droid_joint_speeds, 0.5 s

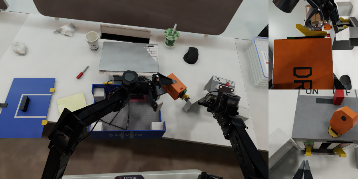R joints -14 75 42 -13 4 5, 345 -406 106, 66 -25 -71, -35 -94 0, 0. L joints -40 128 92 35 46 92, 379 -189 209, 5 -100 0, -1 0 -100, 68. Camera 4 8 850, 49 -5 -87, -4 -100 4

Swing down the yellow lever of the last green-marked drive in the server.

[0.00, 0.12, 0.08, 0.02, 0.00, 0.00, 1.00, 0.00, 0.00, 0.00, 0.00, 0.00, 0.00, 0.69]
